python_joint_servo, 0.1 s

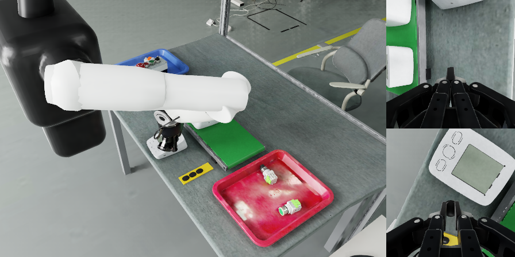R joints -78 -24 128 -113 52 -6 44, 264 -97 70, 11 16 -98, 85 50 18, 15. L joints -25 46 -84 -122 -96 0 -50, 256 152 75, 54 -33 -77, -82 -3 -57, 0. Camera -60 -775 870, 37 62 -69, 86 -52 0
right.servo_j([-1.357, -0.411, 2.229, -1.966, 0.911, -0.103, 0.766])
right.gripper.move(0.015)
left.servo_j([-0.436, 0.811, -1.464, -2.124, -1.673, 0.007, -0.873])
left.gripper.move(0.000)

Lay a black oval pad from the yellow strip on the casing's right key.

right.servo_j([-1.272, -0.370, 2.179, -2.028, 0.864, 0.091, 0.905])
right.gripper.move(0.011)
